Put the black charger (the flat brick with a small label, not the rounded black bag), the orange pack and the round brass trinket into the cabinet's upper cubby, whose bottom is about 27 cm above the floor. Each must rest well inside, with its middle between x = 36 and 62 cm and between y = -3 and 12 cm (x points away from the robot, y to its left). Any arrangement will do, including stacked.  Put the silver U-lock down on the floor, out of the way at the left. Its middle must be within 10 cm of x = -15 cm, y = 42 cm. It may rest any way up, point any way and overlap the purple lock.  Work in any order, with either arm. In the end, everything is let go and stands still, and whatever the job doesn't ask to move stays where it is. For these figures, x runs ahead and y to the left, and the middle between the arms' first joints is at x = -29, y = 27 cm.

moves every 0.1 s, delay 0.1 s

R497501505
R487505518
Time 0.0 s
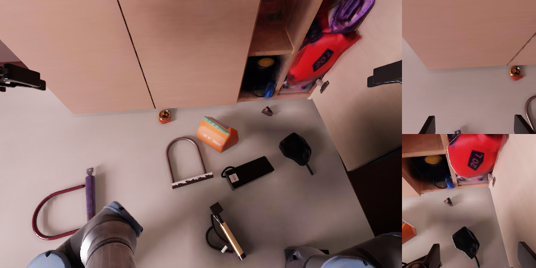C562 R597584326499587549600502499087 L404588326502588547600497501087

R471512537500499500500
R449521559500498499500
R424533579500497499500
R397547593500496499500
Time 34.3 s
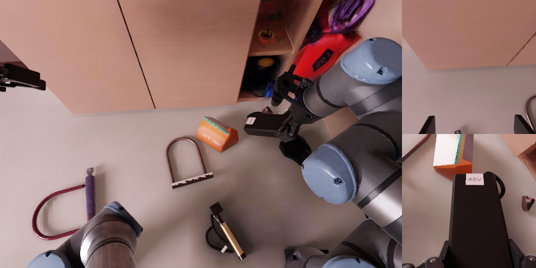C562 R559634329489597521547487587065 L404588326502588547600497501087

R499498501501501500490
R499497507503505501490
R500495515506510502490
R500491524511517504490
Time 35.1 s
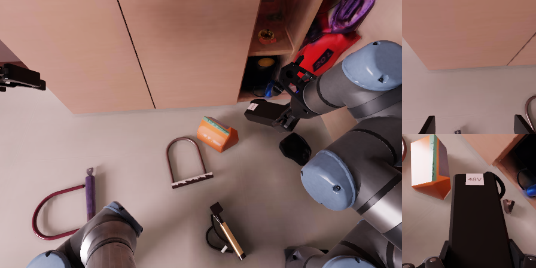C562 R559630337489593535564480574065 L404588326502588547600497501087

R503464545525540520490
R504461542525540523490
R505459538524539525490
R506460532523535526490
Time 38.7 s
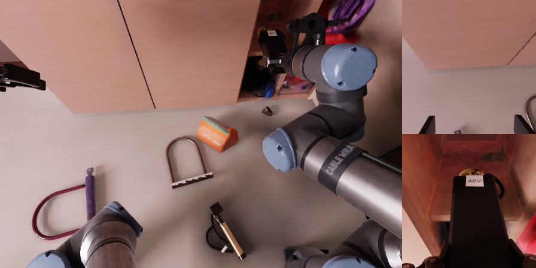C562 R559615380494563577600500508065 L404588326502588547600497501087

R499499524
R499499524
R499499525
R498499525
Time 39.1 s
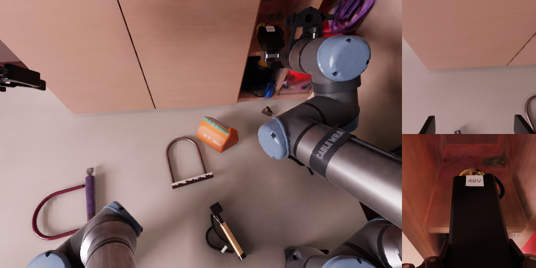C562 R559615385494563577600500508065 L404588326502588547600497501087

R498499525
R498499525
R498499524
R499499524
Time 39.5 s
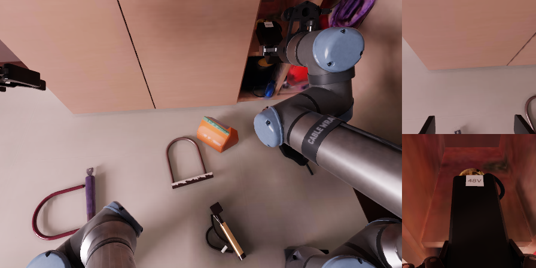C562 R558615391494563577600500508065 L404588326502588547600497501087

R499499524
R499499524
R499499525
R499500522
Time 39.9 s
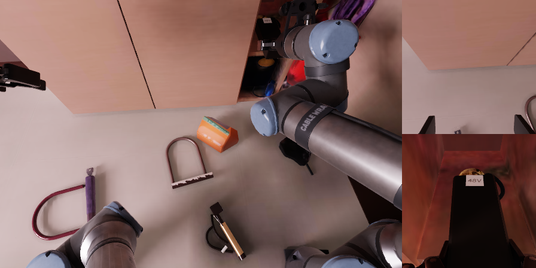C562 R558615396494563577600500508065 L404588326502588547600497501087

R499502518
R499502513501500500514
R500502508501500500508
R500501505501500500508
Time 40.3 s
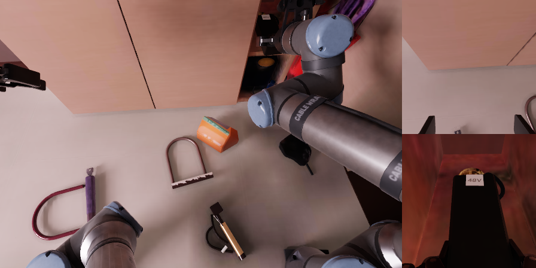C562 R557615401494563577600500508065 L404588326502588547600497501087

R500500503501500500508
R501500502500500500506
hold
hold
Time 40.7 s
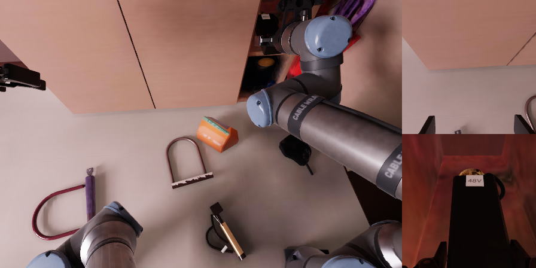C562 R557615402493562578600500508074 L404588326502588547600497501087

hold
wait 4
R500498495
R500497490
R501495485
